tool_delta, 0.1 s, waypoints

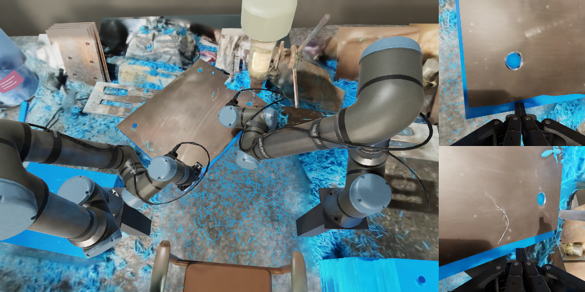R 143 970 619, 41 78 47, 52 -63 58, 1. L -117 974 344, 22 94 25, 63 -34 70, 1. Camera 1005, -2 89 45, 100 2 0

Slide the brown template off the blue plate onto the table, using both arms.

R504500500500500500499 L501500501500501499499
